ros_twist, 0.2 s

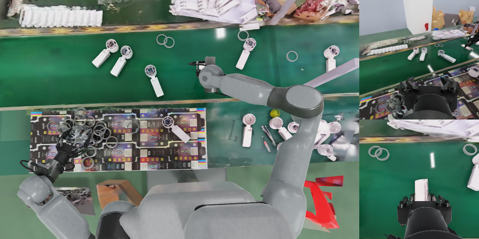R 591 -104 38, 38 0 -93, 1 -100 0, 44. L 294 457 213, 75 -29 -59, -37 -93 -1, 89. Camera 199 36 1237, 13 0 -99, -5 -100 0

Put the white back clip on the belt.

right_twist: {linear: {x: 0.024, y: 0.010, z: -0.038}, angular: {x: 0.00, y: 0.00, z: 0.00}}
right_gripper: {position: 0.022}
left_twist: {linear: {x: 0.000, y: 0.000, z: 0.000}, angular: {x: 0.00, y: 0.00, z: 0.00}}
left_gripper: {position: 0.089}
